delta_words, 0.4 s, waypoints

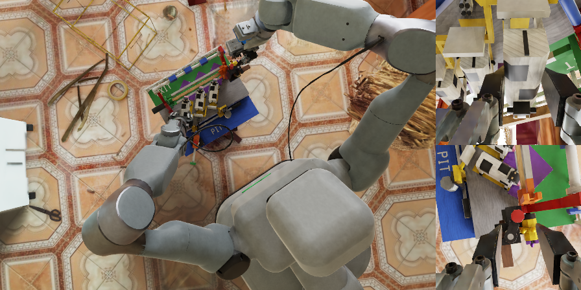R 63 998 349, -30 94 -14, -42 0 91, 32. L -129 1127 192, 5 87 49, -99 -1 12, 30. Camera 1533, 0 100 5, 100 0 0

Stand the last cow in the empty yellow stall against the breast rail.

R tipaway 0 open 1 L left 2 down 21 away 4 tipnear 4 tipright 2 close 30
